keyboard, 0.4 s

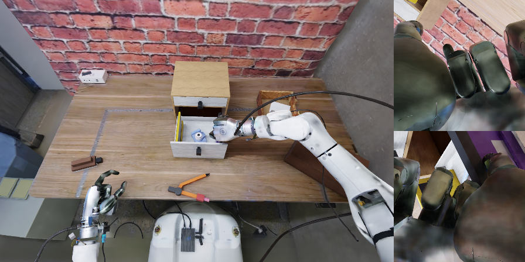R 103 714 440, -5 92 39, 100 7 -3, 13, tips 44 -149 236, 44 -169 236, 32 -140 150, 53 -143 143, 67 -149 120. L -285 710 222, 70 10 70, -70 -9 71, 38, tips -8 142 239, -8 191 237, 4 149 142, 22 154 133, 41 162 118. Camera 833, 0 85 52, 100 0 0

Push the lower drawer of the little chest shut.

R> r1 w1 z21 thumb -2 8 4 index -2 -11 5 L> d54 r3 w27 k11 e10 j18 x11 thumb 2 5 -2 index 1 -4 -1
